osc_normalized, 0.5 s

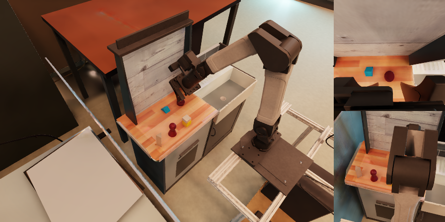R 379 30 61, 54 0 -84, 0 -100 0, 67. Camera -52 532 735, 48 -43 -76, -67 -74 0

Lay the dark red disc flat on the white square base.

[0.013, -0.002, -0.180, -0.003, 0.000, -0.010, -0.82]
